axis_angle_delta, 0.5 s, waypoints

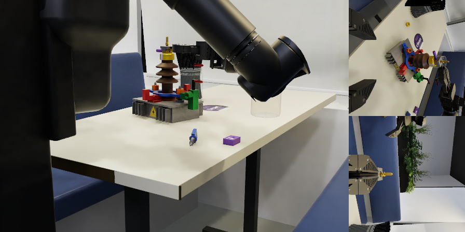R 473 25 236, 27 96 1, 96 -27 -1, 9. L 319 303 200, 48 -62 -62, -79 -61 0, 84. Camera -680 -699 297, 83 53 -21, 54 -84 0

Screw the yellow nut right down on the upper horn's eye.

right position: -1.2 -4.4 -0.2; rotation: -0.51 0.58 -0.64 0.1; gripper: 2.4
left position: 10.5 -3.6 -3.3; rotation: 0.11 0.31 0.94 15.7; gripper: 8.5
